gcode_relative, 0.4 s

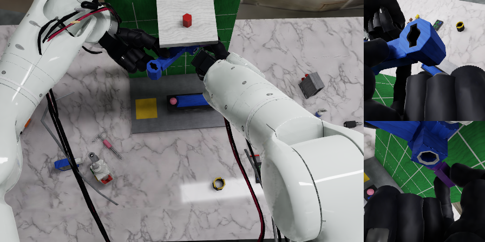R 603 -95 322, 97 23 -2, 3 -1 100, 10, tips -8 -149 191, 1 -155 181, -30 -137 94, -13 -136 82, 2 -128 80. L 551 2 346, -30 -95 2, -2 -2 -100, 19, tips -29 152 184, -19 169 179, -29 139 85, -18 136 76, 1 130 70. Camera 165 -24 1124, 29 0 -96, -2 -100 0

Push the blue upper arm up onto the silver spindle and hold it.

T1 G91 G1 X-0.4 Y3.8 Z-0.1 A0.0 B0.0 C0.0 S0.0
T2 G91 G1 X0.0 Y0.0 Z0.0 A0.0 B0.0 C0.0 S0.0
